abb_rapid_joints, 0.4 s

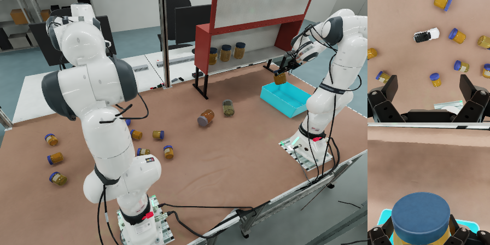R joints -1 6 -32 -133 59 142 -91, 520 -769 185, 50 25 -83, 23 -96 -15, 85. L joints 0 -2 -2 -101 4 97 10, 540 516 419, -5 7 -100, -24 -97 -6, 88. Camera -399 491 950, 66 -31 -69, -42 -91 1
T_ROB_R: MoveAbsJ [-1.0,6.1,-32.4,-133.1,58.7,142.4,-90.8], vmax, fine, tool0;
T_ROB_R: g_MoveTo 85.1;
T_ROB_L: MoveAbsJ [-0.1,-1.8,-1.9,-101.2,4.1,96.6,10.1], vmax, fine, tool0;
T_ROB_L: g_MoveTo 88.2;

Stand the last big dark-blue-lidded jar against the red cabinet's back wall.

T_ROB_R: MoveAbsJ [1.1,-3.4,-27.5,-136.4,100.0,149.6,-119.9], vmax, fine, tool0;
T_ROB_R: g_MoveTo 44.5;
